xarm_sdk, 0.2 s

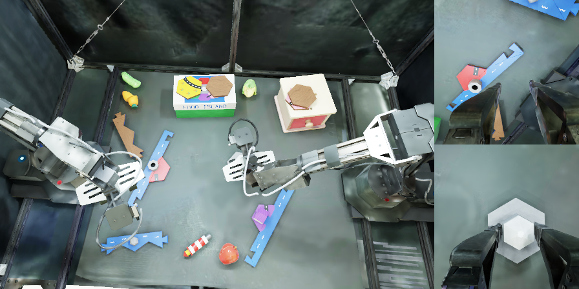R 56 -49 45, 52 19 -83, 38 -92 3, 38. L -87 268 151, -1 1 -100, -50 87 1, 34. Camera -271 19 890, 41 1 -91, 5 -100 1
right.set_servo_cartesian([56.3, -49.2, 44.7, 178.1, -33.4, 23.6])
right.set_gripper_position(532)
left.set_servo_cartesian([-87.2, 268.3, 151.2, 179.3, -0.4, -149.9])
left.set_gripper_position(478)

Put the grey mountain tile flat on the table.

right.set_servo_cartesian([47.6, -25.4, 53.4, 179.9, -33.7, 26.6])
right.set_gripper_position(0)
left.set_servo_cartesian([-87.1, 268.4, 151.1, 179.2, -0.4, -150.0])
left.set_gripper_position(497)
